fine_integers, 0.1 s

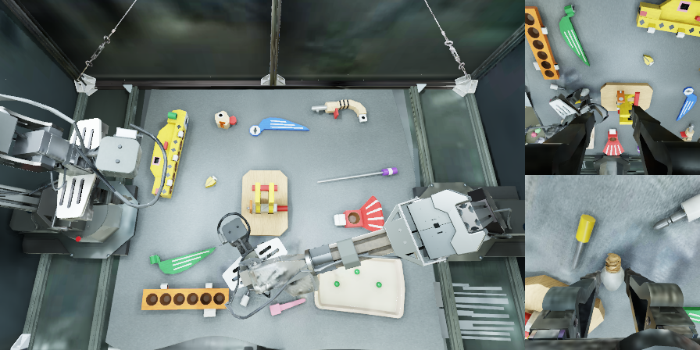R -99 55 19, 23 10 -97, -54 84 -4, 25. L 3 272 315, -1 -31 -95, 100 1 -1, 33. Camera -146 29 828, 32 1 -95, 1 -100 0
-9896,5503,1874,-8148,27719,421,2540,335,27192,31451,20470,20602,-3361,3305

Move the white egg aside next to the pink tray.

-10097,6062,4611,-8082,27720,910,0,333,27194,31448,20476,20605,-3342,3357
